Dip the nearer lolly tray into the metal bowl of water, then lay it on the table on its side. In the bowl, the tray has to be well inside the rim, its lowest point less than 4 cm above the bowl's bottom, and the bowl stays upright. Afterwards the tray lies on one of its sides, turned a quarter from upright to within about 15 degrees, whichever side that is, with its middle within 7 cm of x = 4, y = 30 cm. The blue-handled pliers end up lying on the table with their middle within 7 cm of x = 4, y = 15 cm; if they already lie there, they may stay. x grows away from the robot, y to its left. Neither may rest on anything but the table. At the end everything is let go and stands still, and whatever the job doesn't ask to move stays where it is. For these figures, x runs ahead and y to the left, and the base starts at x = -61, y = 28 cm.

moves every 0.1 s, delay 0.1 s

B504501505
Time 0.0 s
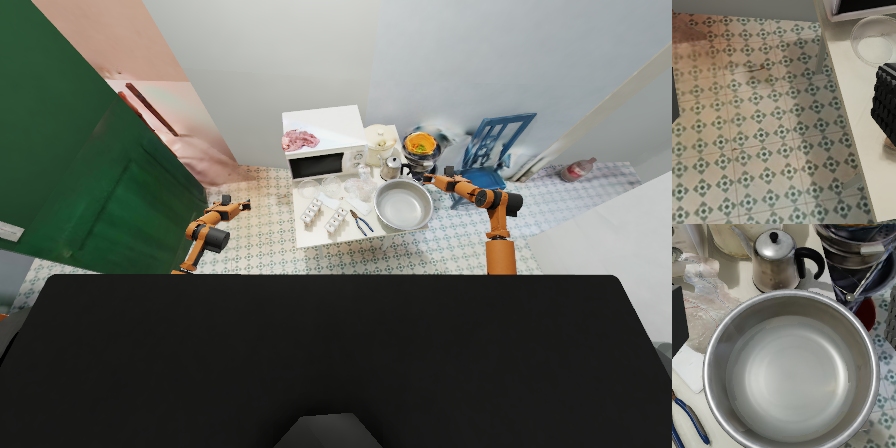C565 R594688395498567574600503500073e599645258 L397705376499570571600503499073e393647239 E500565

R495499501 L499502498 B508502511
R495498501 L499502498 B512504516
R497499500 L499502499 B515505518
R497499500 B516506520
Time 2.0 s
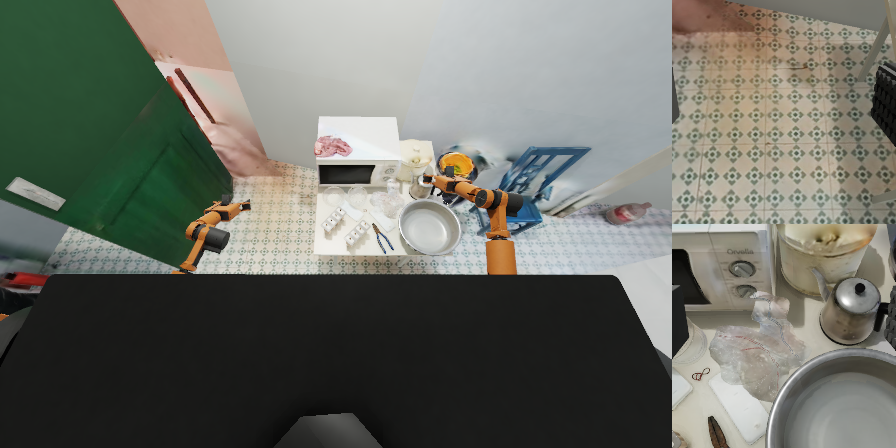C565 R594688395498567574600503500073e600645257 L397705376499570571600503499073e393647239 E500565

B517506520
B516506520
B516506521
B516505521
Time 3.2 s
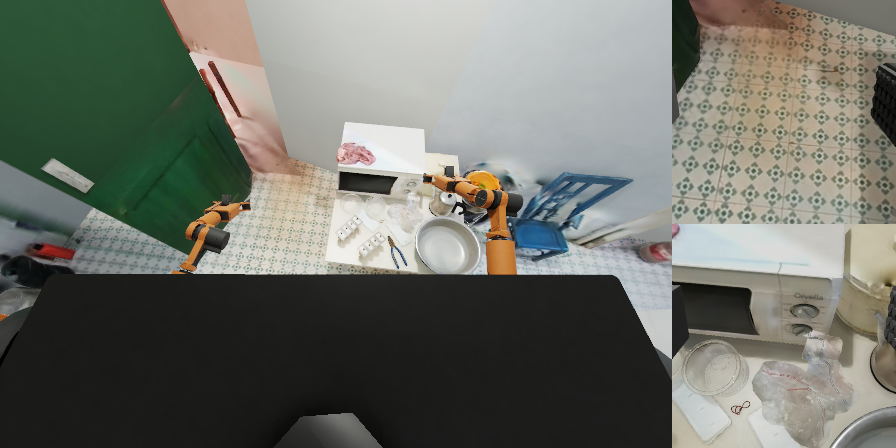C565 R594688395498567574600503500073e600645257 L397705376499570571600503499073e393647239 E500565

B516505520
B516505521
B517505520
B517505520
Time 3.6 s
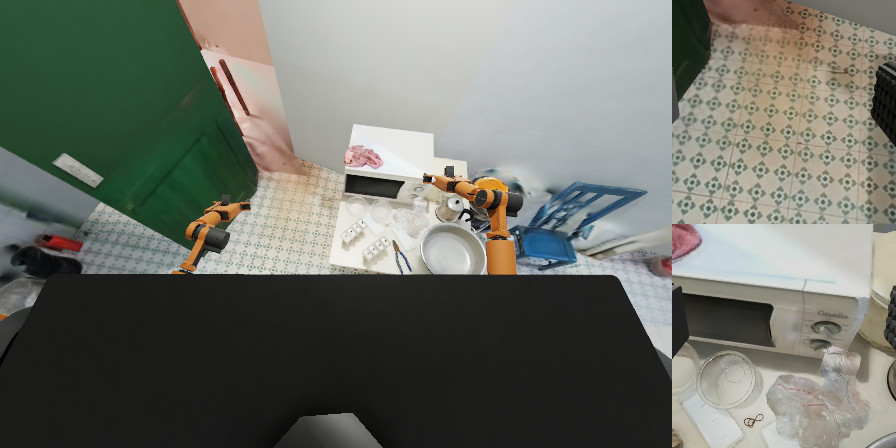C565 R594688395498567574600503500073e600645257 L397705376499570571600503499073e393647239 E500565

B517506520
B517506520
B517506521
B517506521
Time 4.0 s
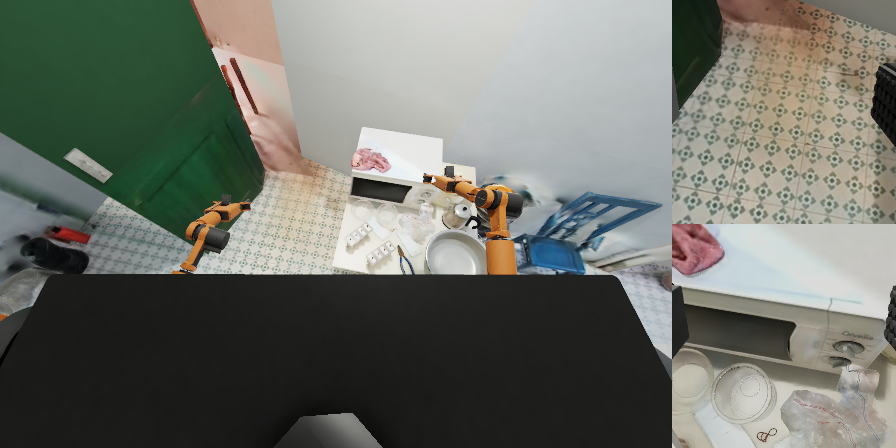C565 R594688395498567574600503500073e600645257 L397705376499570571600503499073e393647239 E500565

B517505520
B517505520
B513504515
B508503509
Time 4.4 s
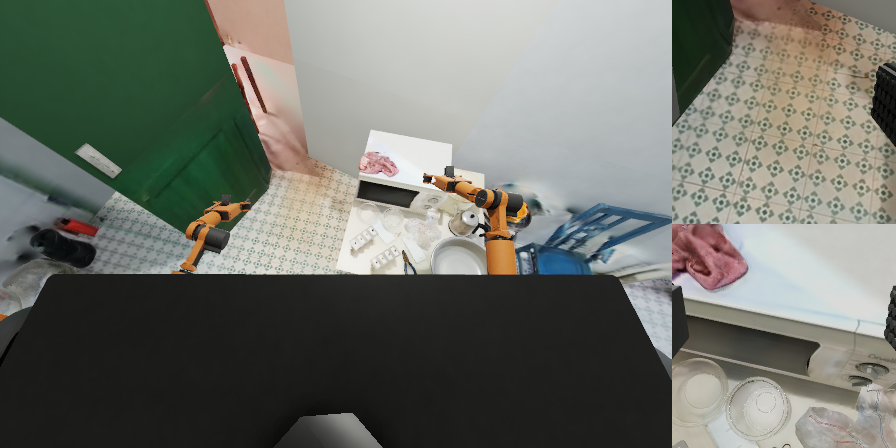C565 R594688395498567574600503500073e600645257 L397705376499570571600503499073e393647239 E500565

B505502505
hold
hold
hold
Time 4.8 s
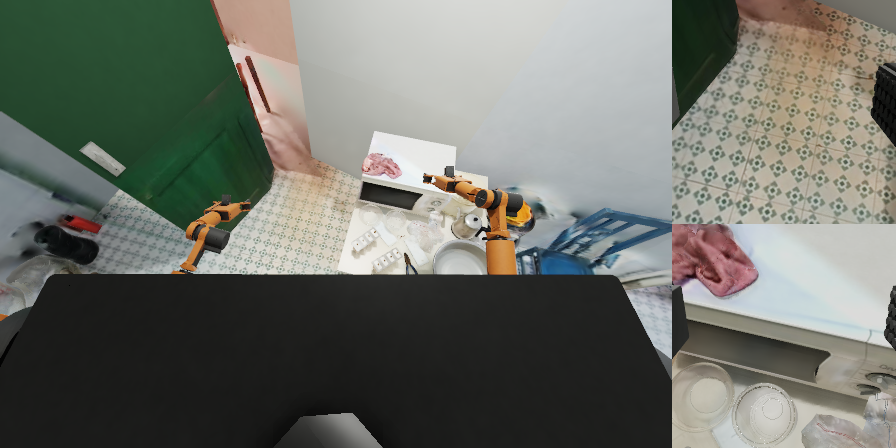C565 R594688395498567574600503500073e600645257 L397705376499570571600503499073e393647239 E500565

R495500492497497500500
R490501483495495500500
R485501471491492499500
R481503461488490498500
R478502456487488498500
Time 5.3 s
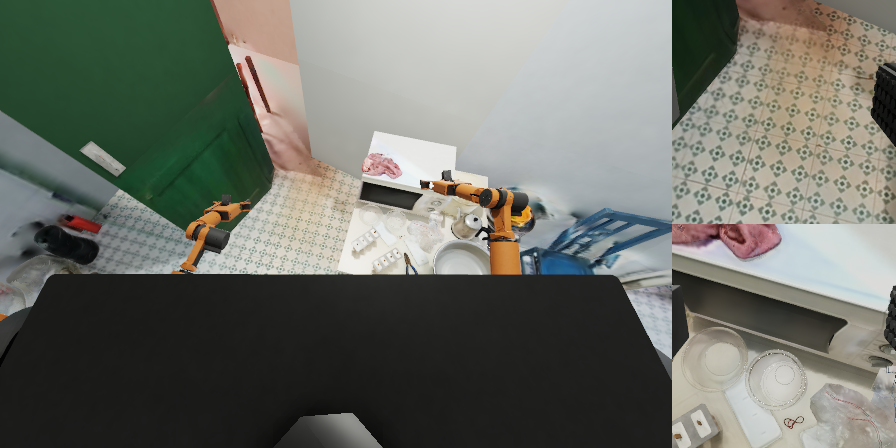C565 R588689386492575566600503508073e602645256 L397705376499570571600503499073e393647239 E500565

R476503452486487498500
R476503451486487496500
R476503452486486495500
R475502452487486495495
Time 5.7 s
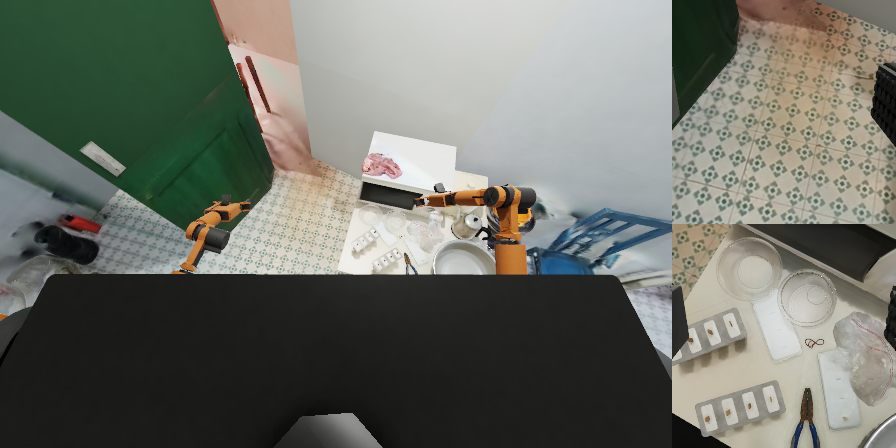C565 R578691365485587547596502527073e604645255 L397705376499570571600503499073e393647239 E500565

R476501452487487494495
R478502456488488494495
R481501463490489494500
R486501472493492496500
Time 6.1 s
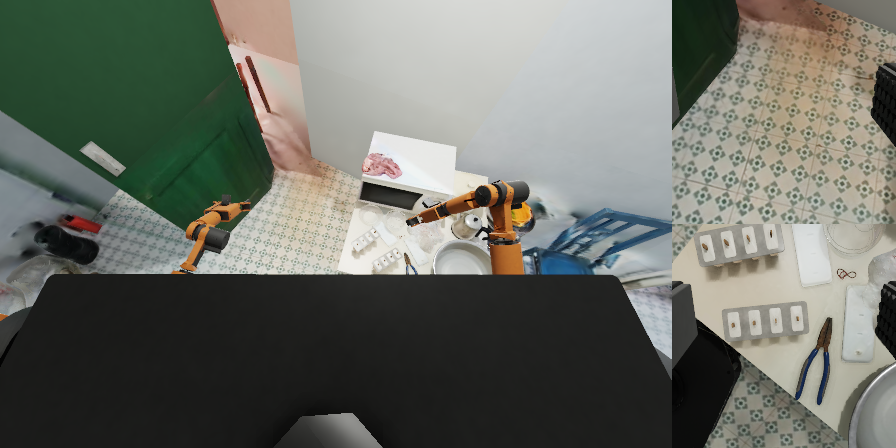C565 R569692345486595527590501544068e604644257 L397705376499570571600503499073e393647239 E500565

R489501480495494497500
R494501490497497498500
R498499498
hold
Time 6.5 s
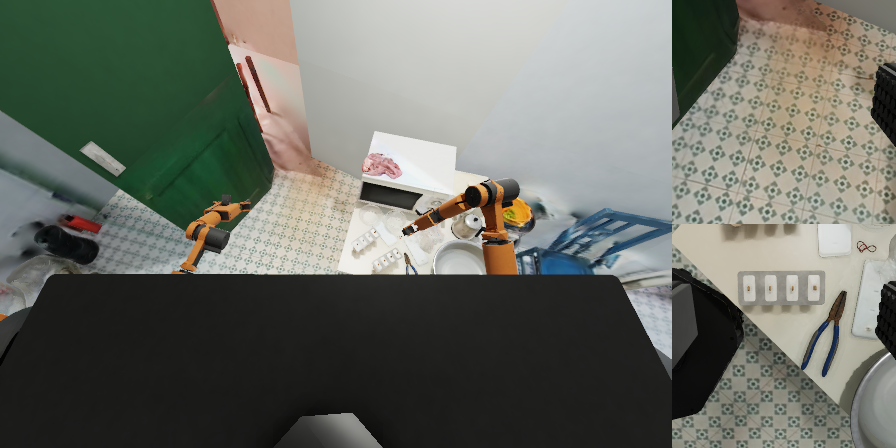C565 R565692338488597519586501550068e602645258 L397705376499570571600503499073e393647239 E500565

hold
hold
R500507500e501507499 L500506500e500507500
R500514500e501514499 L500513500e500514500
R500518500e501518499 L500518500e500518500
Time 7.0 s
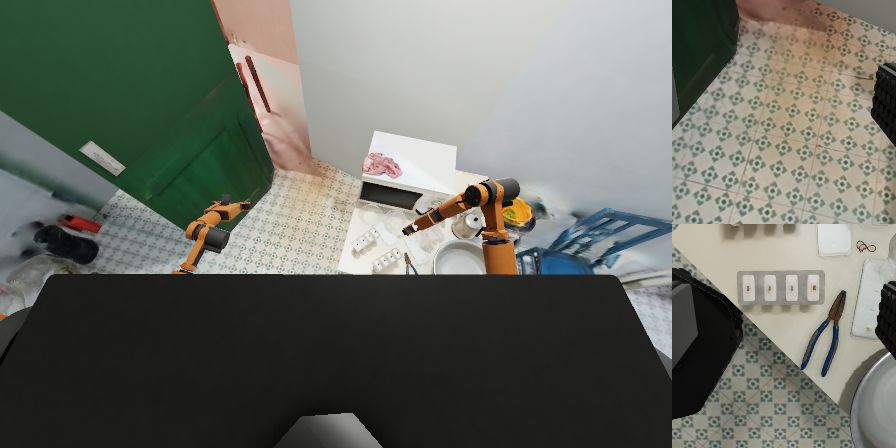C565 R565692339488597519586501550068e602644259 L397705376499570571600503499073e393647239 E500565

R500518501e500518499 L500519500e500518500
R500518500e500519499 L500518500e500518500
R500518500e500519499 L500518500e500519500
R500518500e501519499 L500519500e500519500
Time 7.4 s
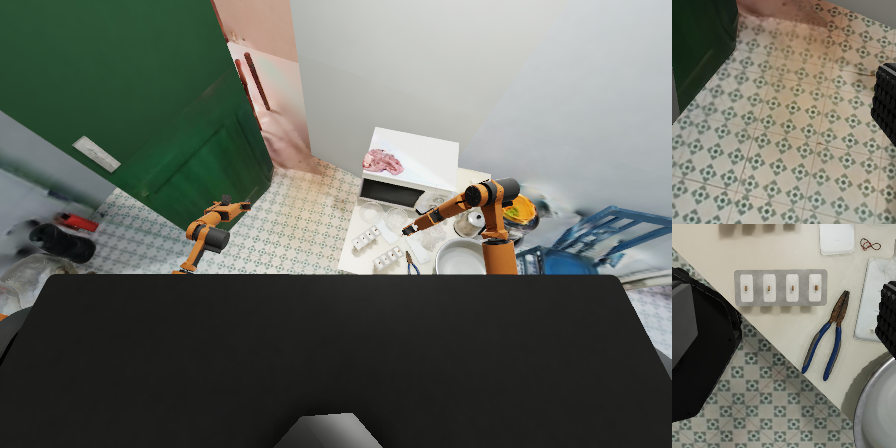C565 R565692338488597519586501550068e602644259 L397705376499570571600503499073e393647239 E500565

R500519500e501518499 L500518500e500518500
R500518500e500518499 L500518500e500518499
R500518500e500519499 L500518500e500518499
R500518500e500519499 L500518499e500519499
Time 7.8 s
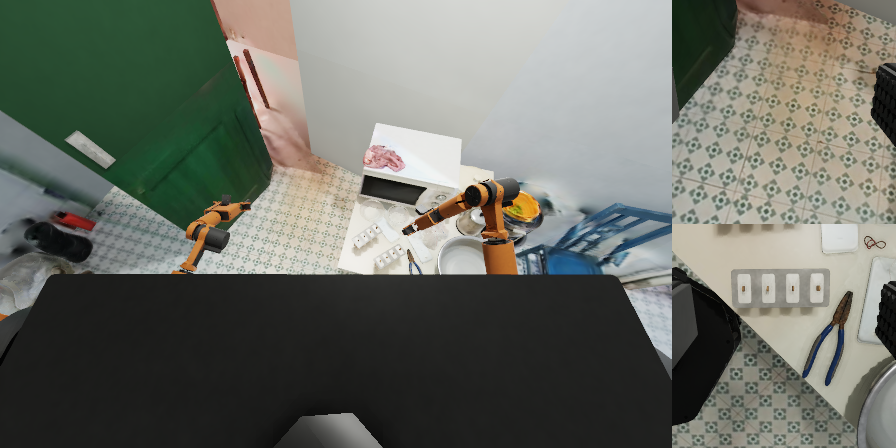C565 R565692339488597519586501550068e602644259 L397705376499570571600503499073e393647239 E500565

R500518500e500519499 L499518500e500518499
R500518500e501518499 L500518500e500518500
R500518500e501518499 L500518500e500518500
R500518500e500519499 L500518500e500519500
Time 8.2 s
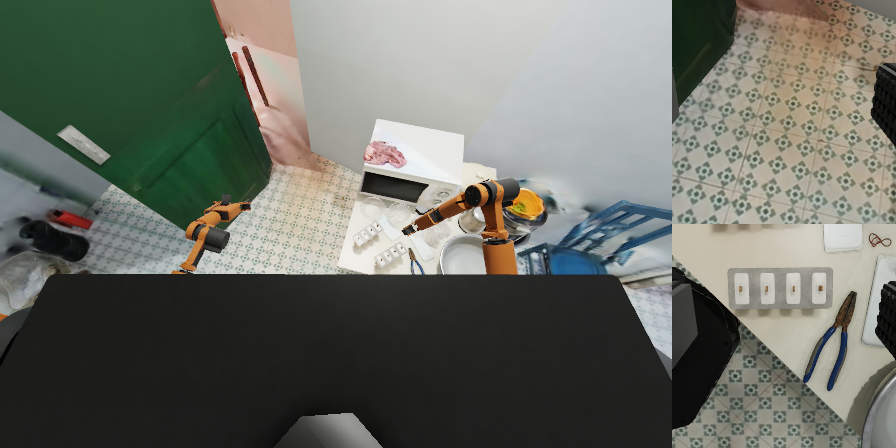C565 R565692339488597519586501550068e602644259 L397705376499570571600503499073e393647239 E500565

R500519500e500519499 L500518500e500519500
R500519500e501519499 L500518500e500518500
R500518500e500518499 L500518500e500518500
R500518500e500518499 L500518500e500518500
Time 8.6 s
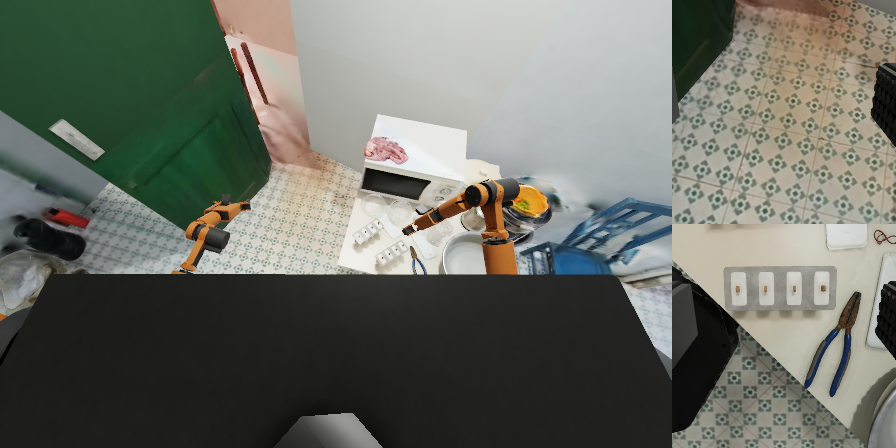C565 R565692339488597519586501550068e602644259 L397705376499570571600503499073e393647239 E500565

R500518500e500518499 L499518500e500518500
R500518500e500519499 L500518500e500519500
R500518500e501519499 L500518500e500519500
R500518500e501518499 L500519500e500518500
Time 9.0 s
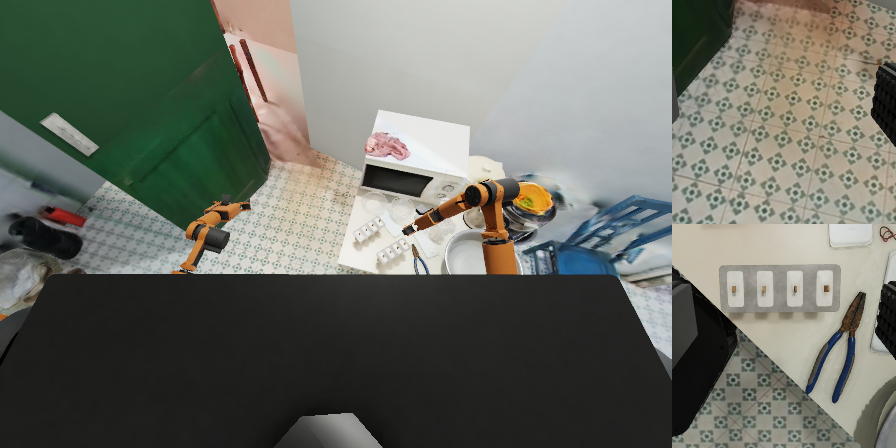C565 R565692339488597519586501550068e602644259 L397705376499570571600503499073e393647239 E500565

R500518500e500518499 L500519500e500518500
R500518501e500519499 L500518500e500518500
R500518501e500519499 L500518500e500519500
R500518500e501519499 L499518500e500519500
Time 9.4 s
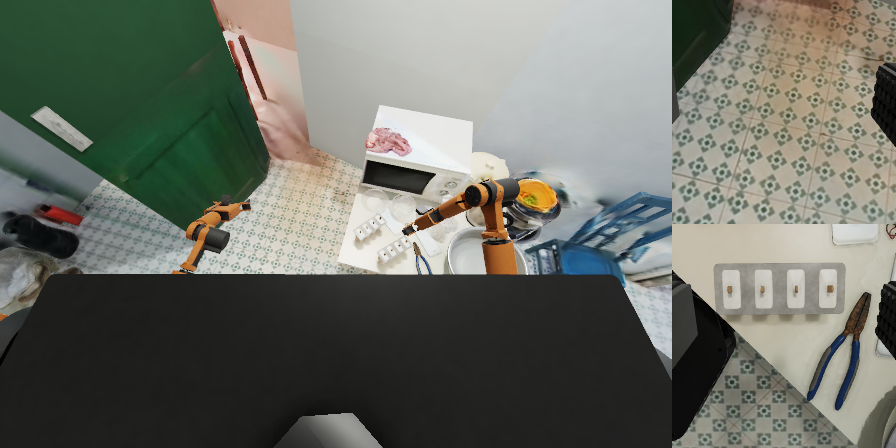C565 R565692339488597519586501550068e602644259 L397705376499570571600503499073e393647239 E500565

R500519500e501519499 L499518500e500518500
R500519500e501518499 L500518500e500518500
R500518500e500518499 L500518500e500518500
R500518500e500519499 L500518500e500518500
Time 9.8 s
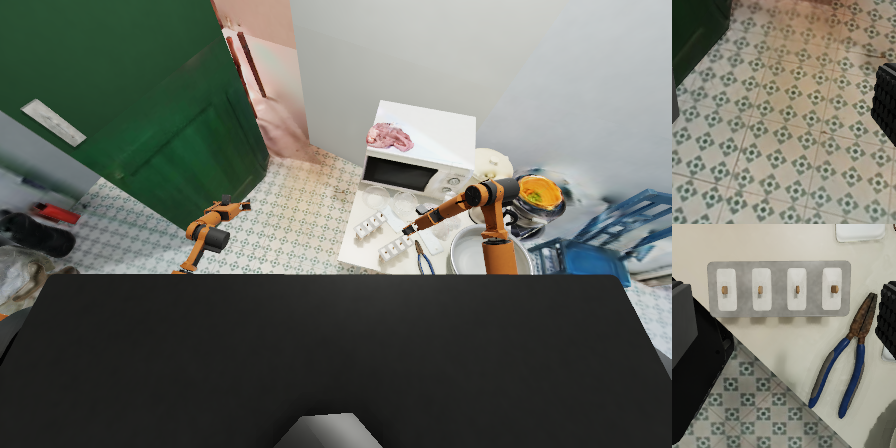C565 R565692339488597519586501550068e602644259 L397705376499570571600503499073e393647239 E500565

R500518500e500519499 L500518500e500519500
R500518500e501519499 L500519500e500519500
R500518500e501518499 L500519499e500518499
R500518500e500518499 L500518499e500518499
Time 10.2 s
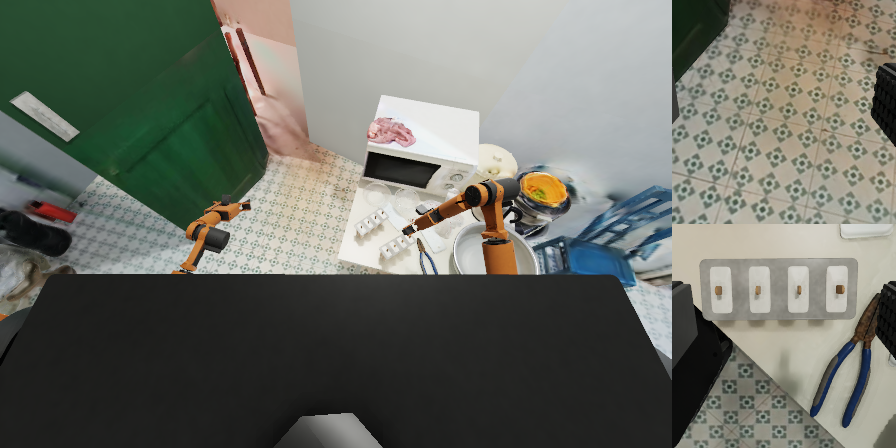C565 R565692339488597519586501550068e602644259 L397705376499570571600503499073e393647239 E500565

R500518500e500519499 L500518500e500518500
R500518500e500519499 L500518500e500519500
R500518500e501518499 L500518500e500518500
R500518500e501518499 L500518500e500518500
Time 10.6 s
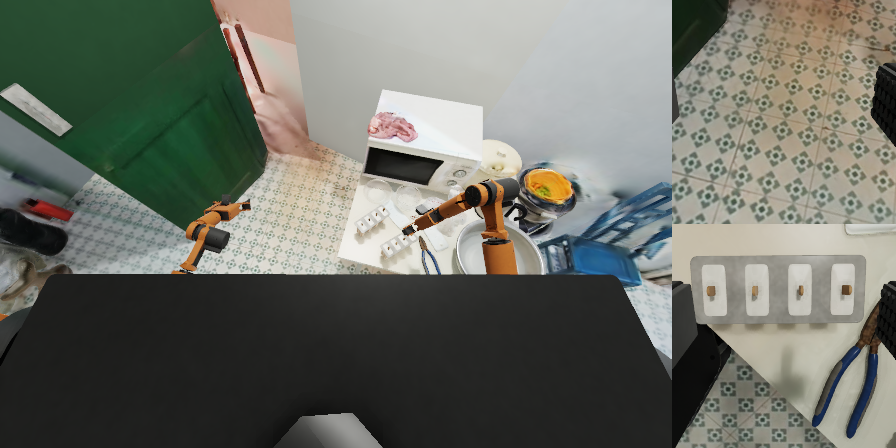C565 R565692339488597519586501550068e602644259 L397705376499570571600503499073e393647239 E500565

R500518500e500519499 L500518500e500518500
R500519500e500519499 L500518500e500519500
R500518500e500519499 L500519500e500518500
R500512500e500512499 L500513500e500512500
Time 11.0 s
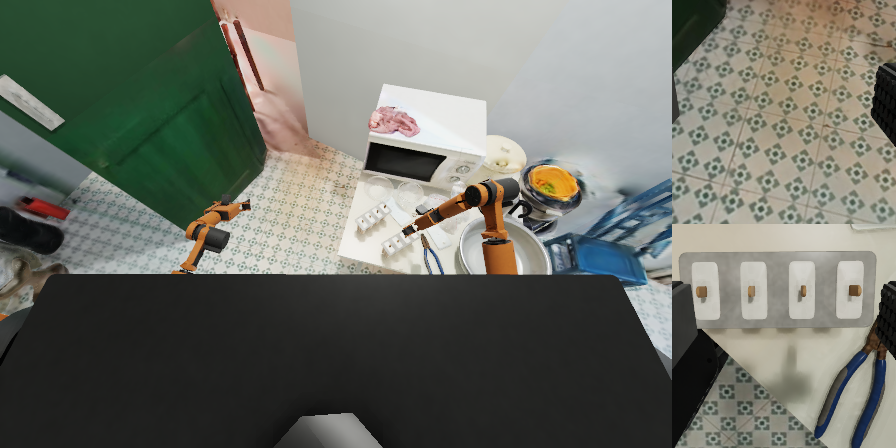C565 R565692339488597519586501550068e602644259 L397705376499570571600503499073e393647239 E500565

R500506500e501506499 L500506500e500506500
R500503500e501504499 L500502500e500504500
R500503500e500505500 L500502500e500505500
R500503500e500506500 L500503500e500506500
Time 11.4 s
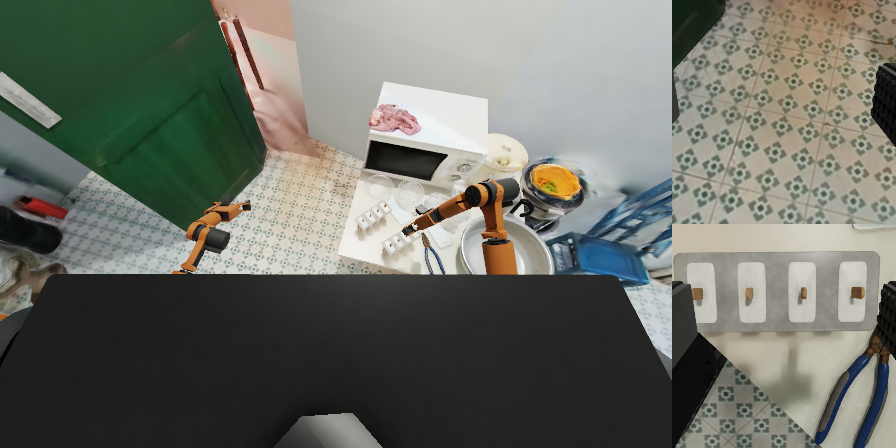C565 R565692339488597520586500550068e602644259 L397706376499570571600503499073e393647239 E500565

R500504500e501505499 L500504500e500505500
R500503500e501504499 L500503500e500504500
R500503500e500505500 L500503500e500505500
R500503500e500506500 L500503500e499506500
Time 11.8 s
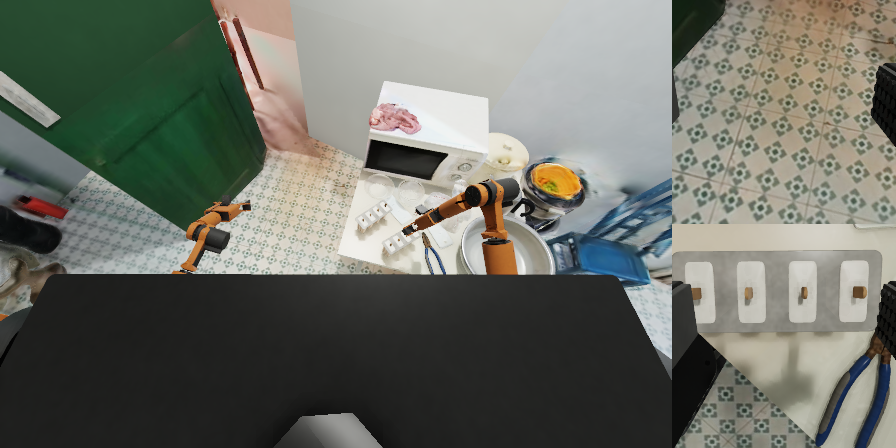C565 R565692339488597520586501550068e602644259 L397706376499570571600503499073e393647239 E500565

R500504501e500505499 L499504500e500504500
R500503500e501503499 L499503500e500503500
R500503500e501504500 L500503500e500504500
R500503500e500505500 L500503499e500505499
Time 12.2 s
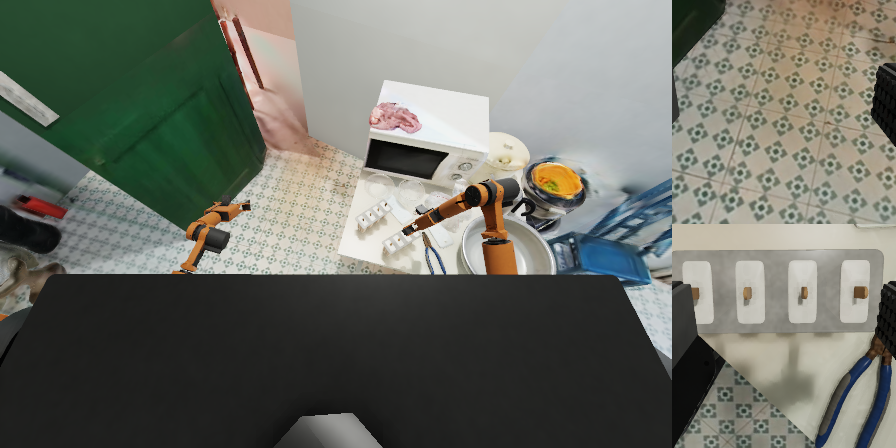C565 R565692339488597520586500550068e602645259 L397706376499570571600503499073e393647239 E500565

R500503500e500506500 L500503499e499506500
R500504501e501505500 L500504500e500505500
R500503500e501504500 L500503500e500504500
R500503500e500505500 L500503500e500505500
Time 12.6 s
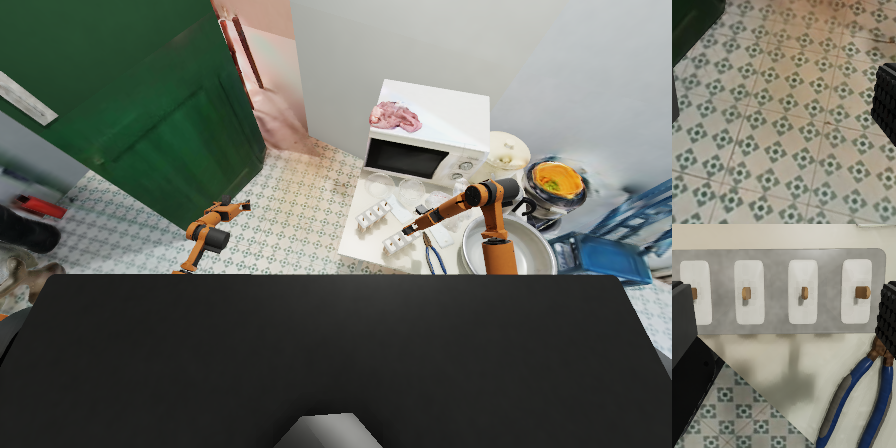C565 R565692339488597520586500550068e602645259 L397706376499570571600503499073e393647239 E500565

R500503500e500506500 L500503500e500506500
R500502500e500504500 L500503500e500504500
Re500502499 Le500502500
Re500502499 Le499502500
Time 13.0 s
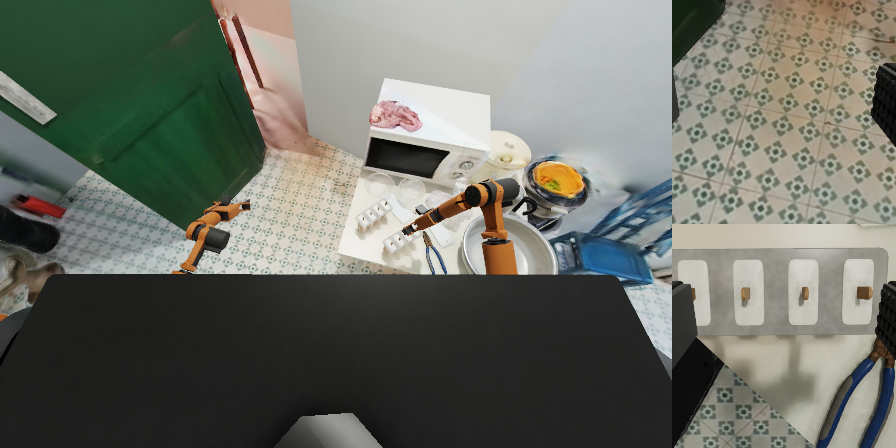C565 R565692339488597520586500550068e602644260 L397705376499570571600503499073e393647239 E500565

Re501502500 Le499502500
Re501502500 Le500502500
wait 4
R499505501497500498500
R498510501493499496500
R497514502489499494500
R497516501487500492500
R495516502486500491500
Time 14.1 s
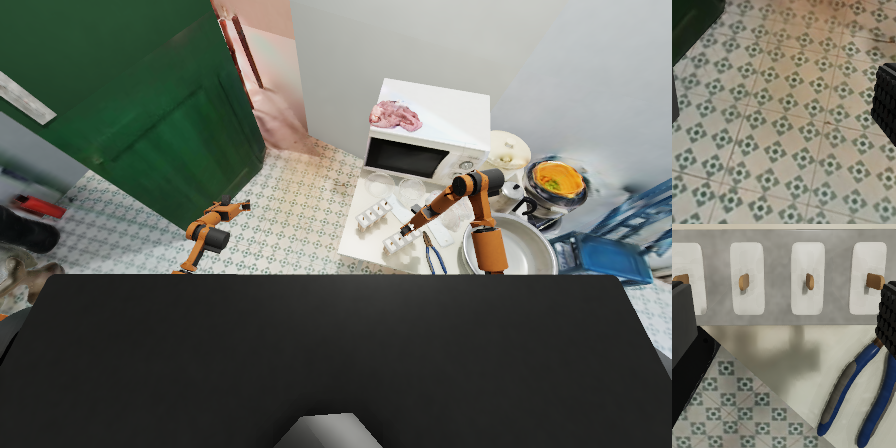C565 R565697339495600507586501551068e598643267 L397705376499570571600503499073e393647239 E500565

R495517502486499491500
R496519502487499492500
R497521501488500492500
R498520500492500495500
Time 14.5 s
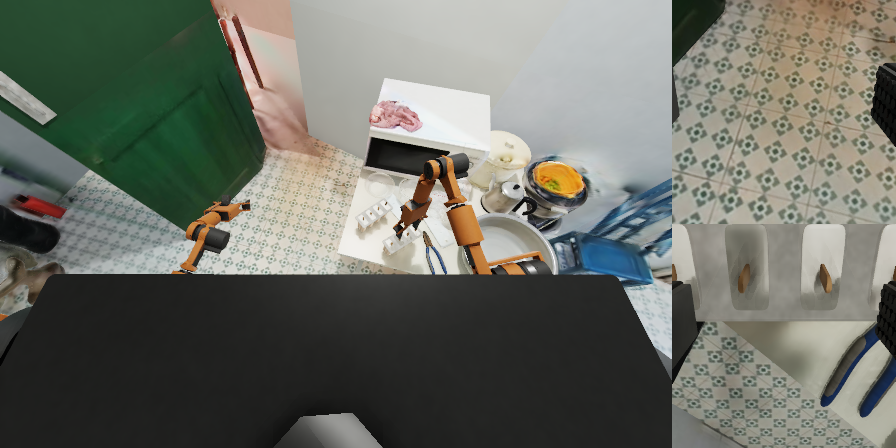C565 R564705338507599486586501551068e590638281 L397705376499570571600503499073e393647239 E500565

R499518499497500498500
R501516499
R502514498
R501508498
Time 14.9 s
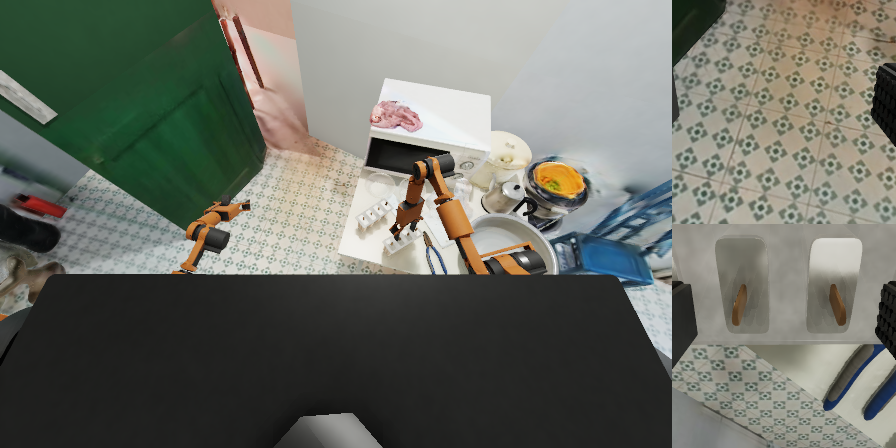C565 R563712338510598482586500551068e587636284 L397705376499570571600503499073e393647239 E500565

R500503499
hold
hold
R500501501500500500460
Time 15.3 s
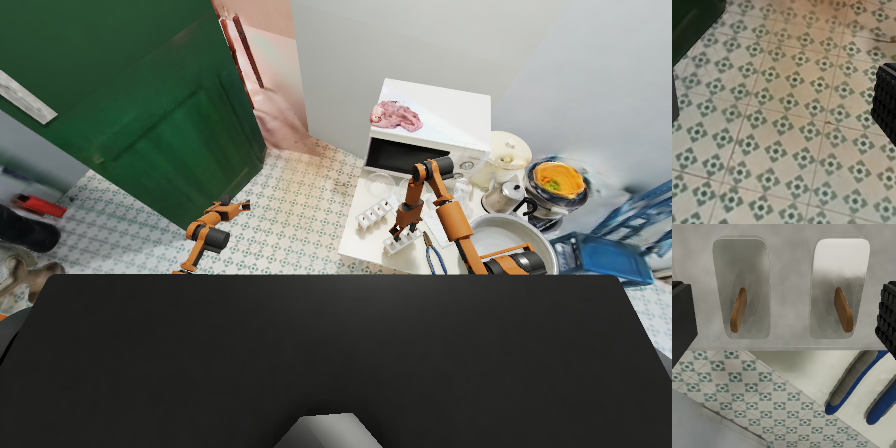C565 R563713338510598482586500551068e587636284 L397705376499570571600503499073e393647239 E500565

R500501500500500500460
R500500500500499500462
R500500500500500500477
R500501500500500500477
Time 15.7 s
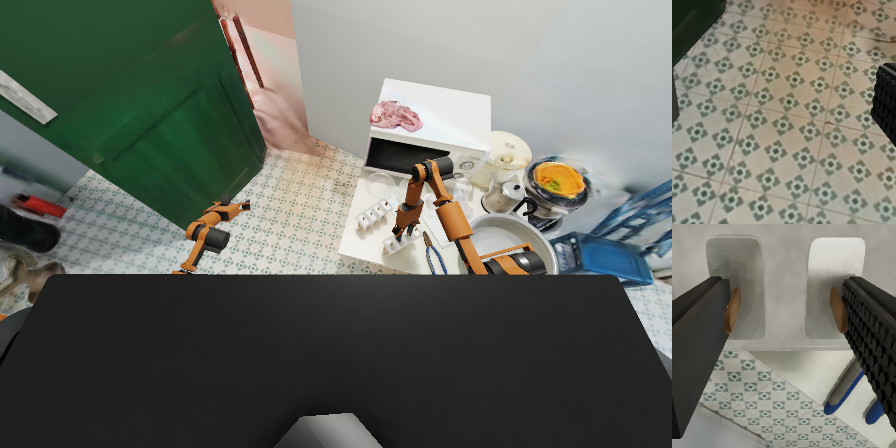C565 R564713338511598482586500551043e587637284 L397705376499570571600503499073e393647239 E500565

R500501500500500500477
R500492500
R500483500
R501473500
R502466501
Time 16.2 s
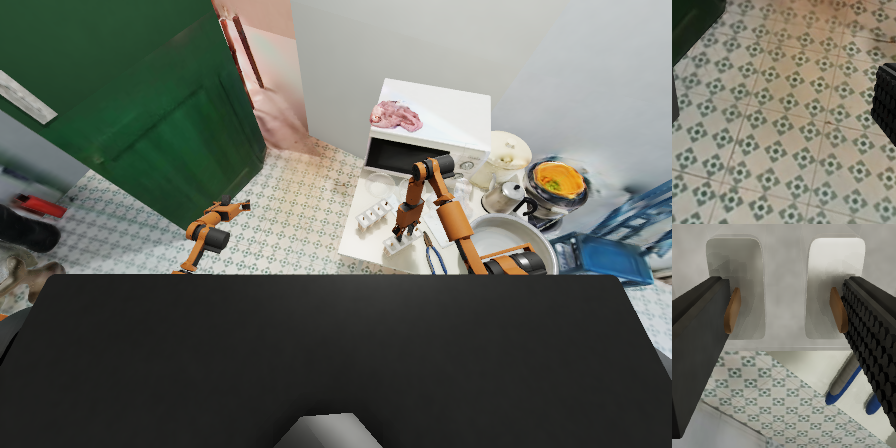C565 R563709337511598481586500551043e587636284 L397705376499570571600503499073e393647239 E500565

R505465500
R507467499
R506475499
R505482500
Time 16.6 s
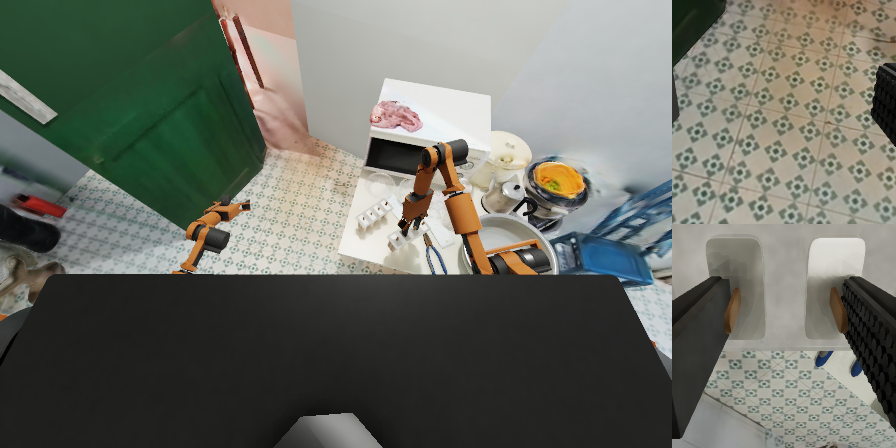C565 R565695337511598481586500551043e588635286 L397705376499570571600503499073e393647239 E500565

R503491500
R501498501
hold
hold
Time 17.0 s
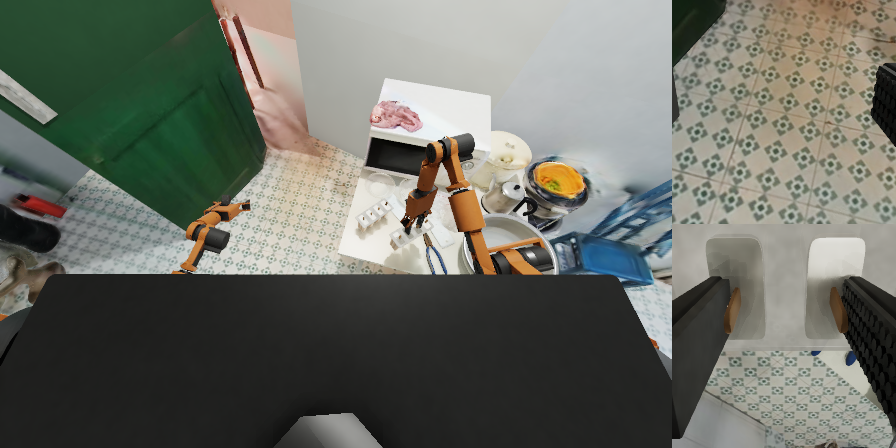C565 R566692337511598481586500551043e590634287 L397705376499570571600503499073e393647239 E500565

R509493498
R519486496
R533479494
R543474492
R552478491
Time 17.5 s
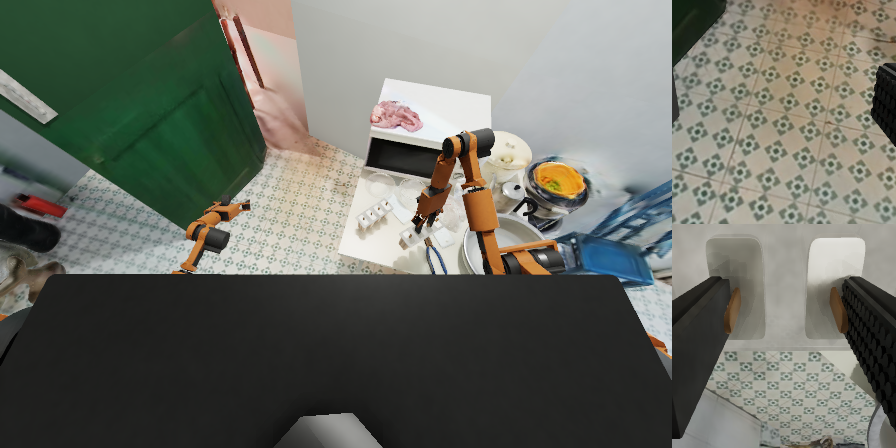C565 R576684335511598481586500551043e597634287 L397705376499570571600503499073e393647239 E500565

R557484490
R561492489
R562497489
R562500489
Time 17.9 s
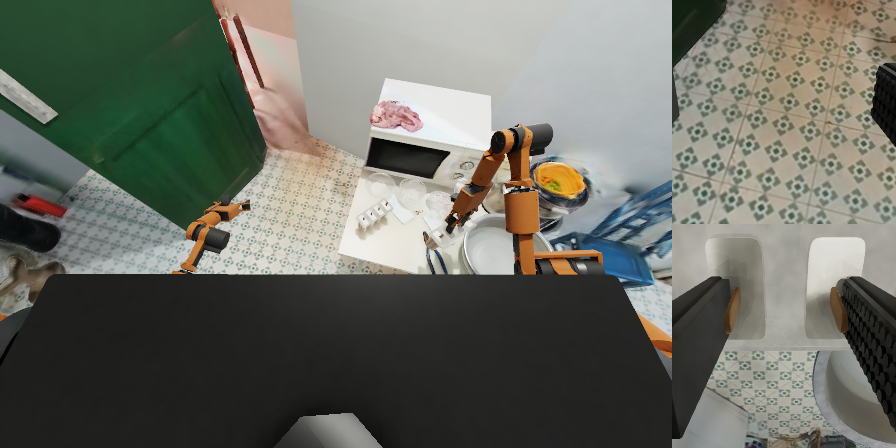C565 R600678331510598482586500551043e614632283 L397705376499570571600503499073e393647239 E500565

R561500489
R561501488
R562501488
R562500488
